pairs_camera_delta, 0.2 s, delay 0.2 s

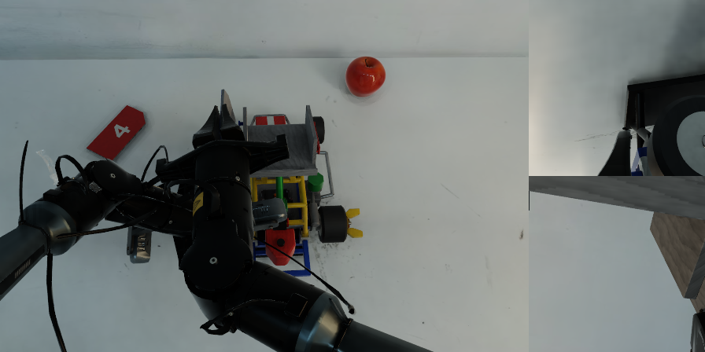R -51 -69 521, -8 -73 68, -98 19 9, 4. L -65 80 670, 60 27 75, -5 -92 38, 72. Camera 684, 0 -53 -85

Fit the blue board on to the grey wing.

R: position x=+0 y=+0 z=+0 grip=-4 | L: position x=+5 y=+3 z=+7 rotation rx=+0.0 ry=+0.0 rz=-0.1 grip=+1
